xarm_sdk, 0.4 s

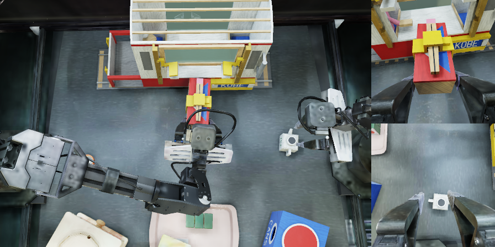R 34 -245 182, 0 58 -82, 100 -1 -1, 31. L 84 -15 137, 90 -5 -42, -8 -100 -4, 52. Camera -147 20 976, 26 -1 -96, -2 -100 0
right.set_servo_cartesian([34.1, -245.3, 181.5, -179.3, -35.3, 89.2])
right.set_gripper_position(445)
left.set_servo_cartesian([84.0, -15.0, 136.5, -175.1, -64.8, -8.8])
left.set_gripper_position(732)

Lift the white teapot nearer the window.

right.set_gripper_position(458)
left.set_servo_cartesian([91.8, -19.4, 148.8, -176.1, -65.3, -3.5])
left.set_gripper_position(145)
